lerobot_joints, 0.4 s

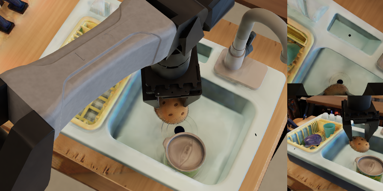R joints -16 106 88 -66 -4 -47, 323 -112 93, 13 3 -99, 51 -86 4, 35. Camera 55 -202 791, 35 18 -92, 46 -89 0
{"j1.pos": -15.8, "j2.pos": 105.7, "j3.pos": 88.1, "j4.pos": -65.8, "j5.pos": -4.1, "j6.pos": -46.7, "grip.pos": 47}

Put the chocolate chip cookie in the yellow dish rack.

{"j1.pos": 1.1, "j2.pos": 94.4, "j3.pos": 83.0, "j4.pos": -67.9, "j5.pos": 0.7, "j6.pos": -24.5, "grip.pos": 39}
